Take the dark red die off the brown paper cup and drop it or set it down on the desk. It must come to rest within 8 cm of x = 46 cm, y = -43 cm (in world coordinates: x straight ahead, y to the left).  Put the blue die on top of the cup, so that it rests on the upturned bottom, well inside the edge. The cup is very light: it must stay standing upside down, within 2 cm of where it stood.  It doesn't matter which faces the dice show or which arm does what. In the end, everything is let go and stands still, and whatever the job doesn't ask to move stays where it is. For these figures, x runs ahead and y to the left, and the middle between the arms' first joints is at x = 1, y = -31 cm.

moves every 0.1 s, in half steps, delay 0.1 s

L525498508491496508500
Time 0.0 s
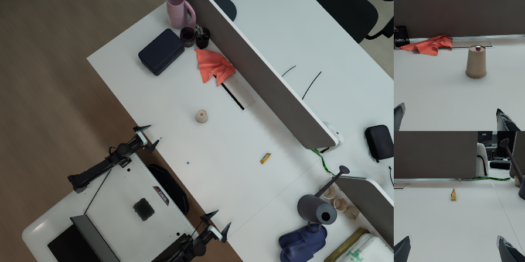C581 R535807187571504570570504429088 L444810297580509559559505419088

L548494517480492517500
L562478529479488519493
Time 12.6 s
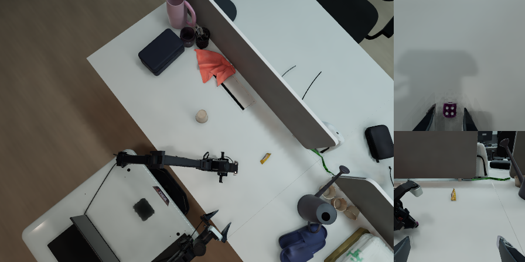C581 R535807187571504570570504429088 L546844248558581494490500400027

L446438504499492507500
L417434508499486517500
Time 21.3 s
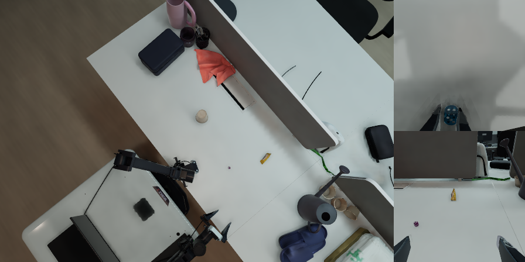C581 R535807187571504570570504429088 L479845243511599504532500405014

hold
hold
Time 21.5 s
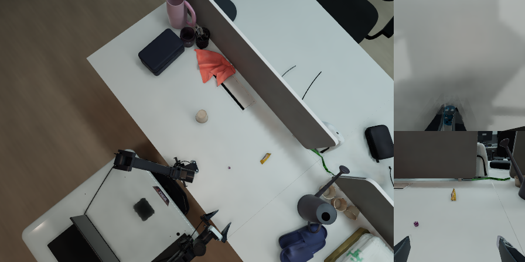C581 R535807187571504570570504429088 L479845243511599504532500405011

hold
L502478504501500498504
L502456507
L508426531501498496490
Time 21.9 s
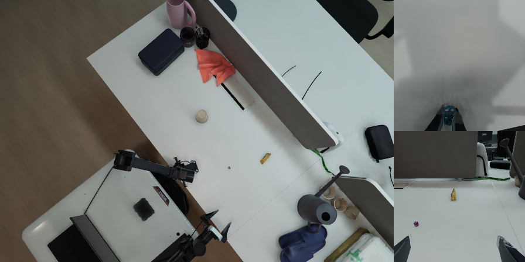C581 R535807187571504570570504429088 L479843243511599505532501405011

L516410553502496494490
L521412578504494493504
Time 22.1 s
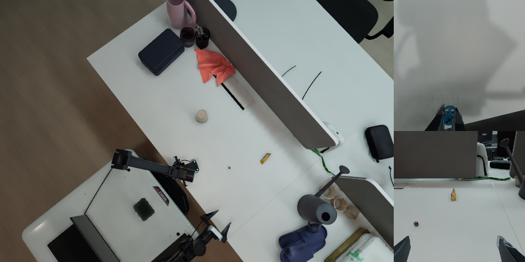C581 R535807187571504570570504429088 L480836246513599505534500406011

L520422588506494492500
L518440581505496494500
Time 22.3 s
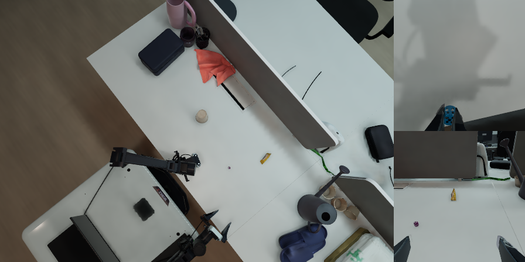C581 R535807187571504570570504429088 L483828254516599506537500407011

L517454572504498495490
L517462567502500494490
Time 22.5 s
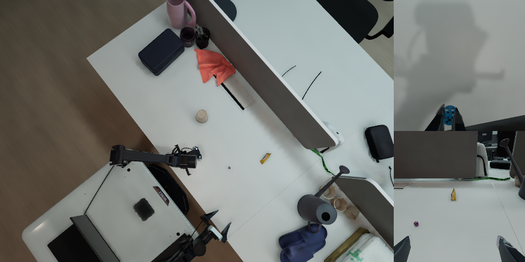C581 R535807187571504570570504429088 L485823262518598509539501408011

L510476540500500497504
L510480540500500497500
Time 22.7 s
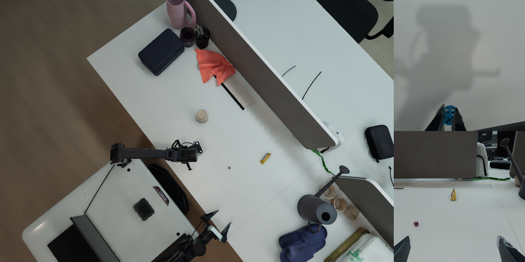C581 R535807187571504570570504429088 L486819268520598510540501408011

L515476550500500497490
L521472568502498494490
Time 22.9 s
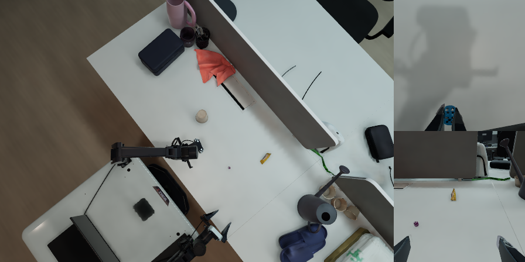C581 R535807187571504570570504429088 L488818271520597510540501409011

L513482543501500496504
L513486543500500497500
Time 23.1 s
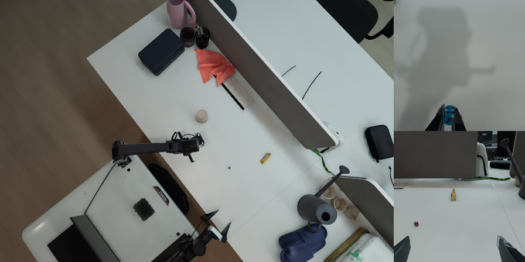C581 R535807187571504570570504429088 L489815278522597512543501410010

L518484552500500497500
L523478572502498494500
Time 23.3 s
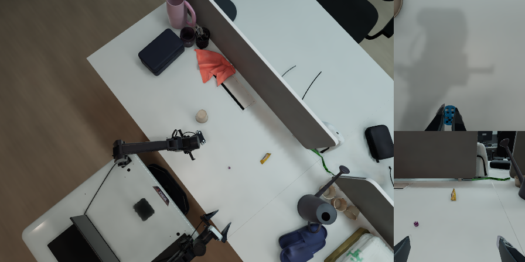C581 R535807187571504570570504429088 L491814282523597512543501410011

L512486544
L515488541500500497500
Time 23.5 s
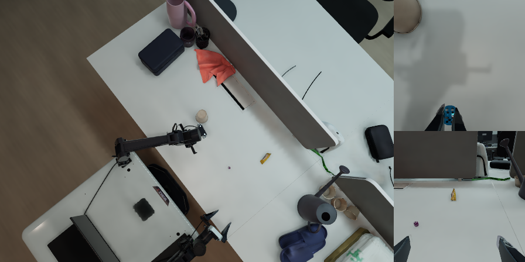C581 R535807187571504570570504429088 L492812289524596514545502411011

L521486552500500494500
L523484572501498493500
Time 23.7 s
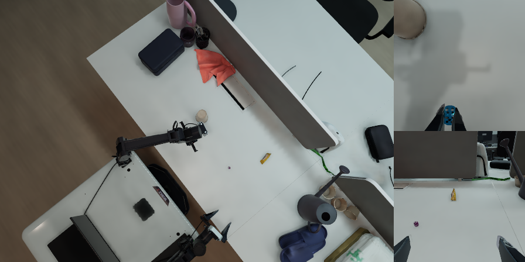C581 R535807187571504570570504429088 L494812292525596514545501410011

L512490547
L515492544501500496500
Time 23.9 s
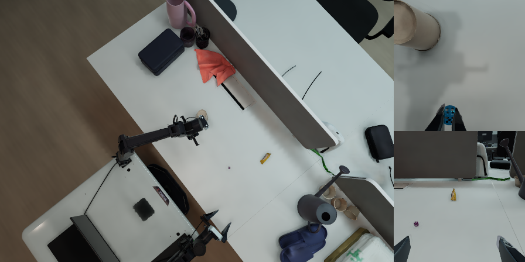C581 R535807187571504570570504429088 L496810300526595515547501412010

L521492552500500494500
L524490568501498493500
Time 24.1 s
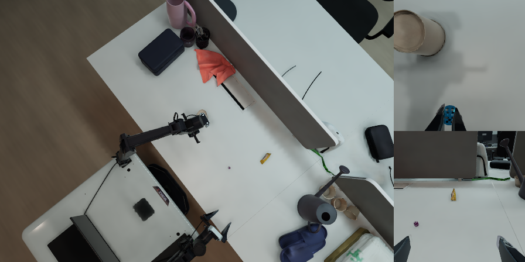C581 R535807187571504570570504429088 L498810303527595516547501412011

L512494544
L513496532500500497490
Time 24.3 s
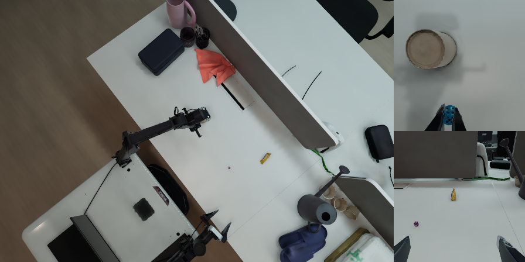C581 R535807187571504570570504429088 L499810310529594517549501413011

L515496529
L513498534498500496504
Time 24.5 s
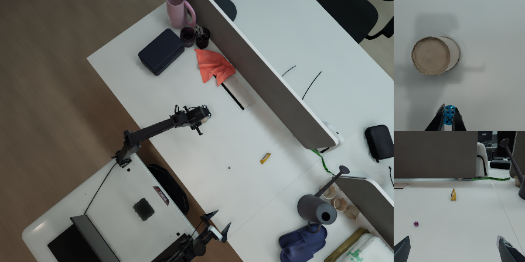C581 R535807187571504570570504429088 L501809313529594517548501413011

L507500532
L507498519500502497500
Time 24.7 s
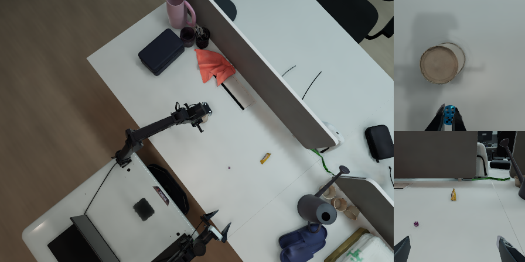C581 R535807187571504570570504429088 L501810317529594518550501413011

L508498512500502497490
L508498512
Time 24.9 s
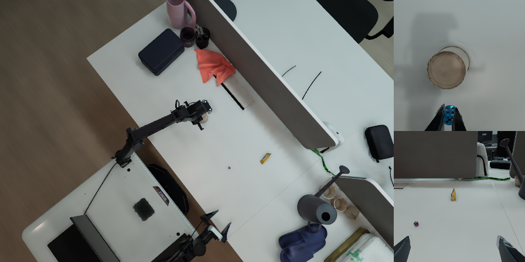C581 R535807187571504570570504429088 L502810319530594518550501413011

L508498515500502497504
L505498515
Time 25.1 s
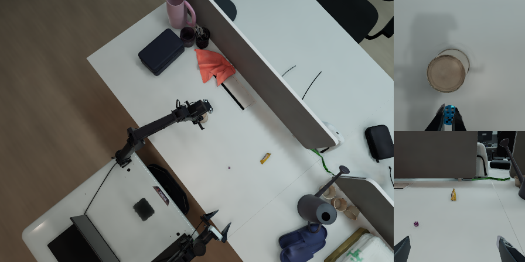C581 R535807187571504570570504429088 L502810319530594518549501413011

L505498515
L505498510498502499490
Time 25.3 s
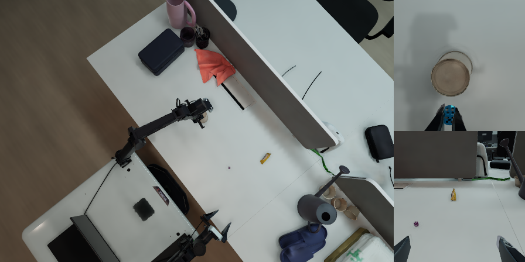C581 R535807187571504570570504429088 L503810321530594518550501413011

L505498504
L502496501498502499504
